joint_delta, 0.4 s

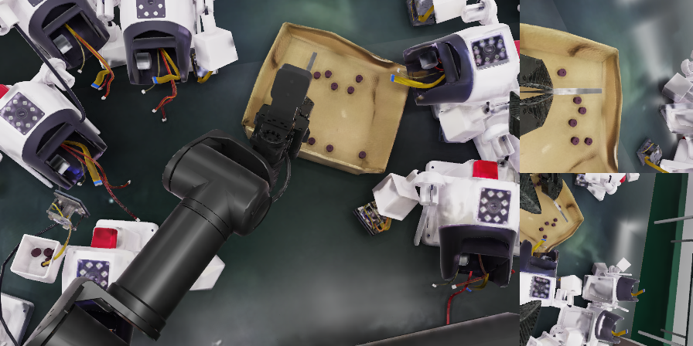R joints 19 -9 -26 -154 18 72 58, 378 -329 356, 78 22 -58, 28 -96 1, 95. L joints -24 7 -51 -70 30 33 17, 498 -77 56, 61 -35 -71, -51 -86 -1, 6. Camera 169 44 996, 21 -4 -98, -16 -99 0

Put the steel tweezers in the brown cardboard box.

L465495457559539456503494
